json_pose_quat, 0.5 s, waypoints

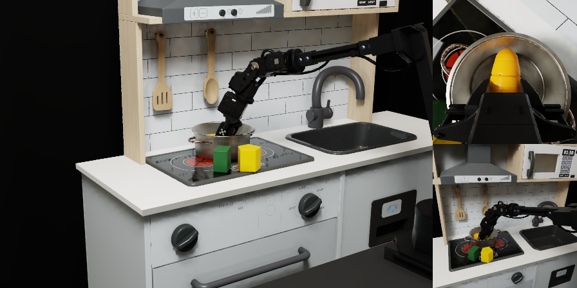R 399 165 35, 35 28 -89, 62 -78 0, 36. Camera -551 849 355, 79 -55 -27, -58 -82 0
{"arm": {"position": [0.399, 0.165, 0.035], "rotation": [0.077, -0.918, -0.321, -0.218], "gripper": 0.036}}

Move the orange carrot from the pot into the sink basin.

{"arm": {"position": [0.399, 0.168, 0.096], "rotation": [0.078, -0.919, -0.317, -0.220], "gripper": 0.000}}
